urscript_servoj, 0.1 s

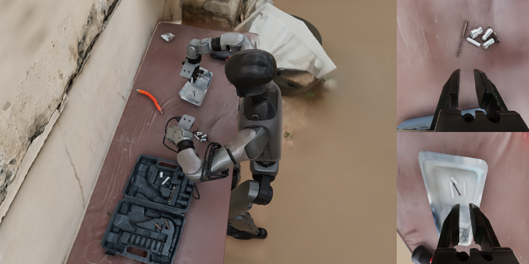R joints -67 -76 68 27 20 4 71, 280 -296 73, 2 17 -99, 98 -22 -2, 14. L joints -78 47 -74 -8 -30 41 -52, 240 12 52, -14 -45 -88, -97 25 3, 21. Camera 73 674 1119, 10 -55 -83, -98 -19 1
servoj([-1.1668, -1.3319, 1.1788, 0.4721, 0.3507, 0.0784, 1.2308]) # right
rq_move(212) # right
servoj([-1.3562, 0.8216, -1.2877, -0.1344, -0.5173, 0.7114, -0.9049]) # left
rq_move(189) # left

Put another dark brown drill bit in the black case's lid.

servoj([-1.1688, -1.3282, 1.1757, 0.4903, 0.3548, 0.0677, 1.2377]) # right
rq_move(215) # right
servoj([-1.3637, 0.7310, -1.2765, -0.0378, -0.4299, 0.6262, -0.9874]) # left
rq_move(187) # left
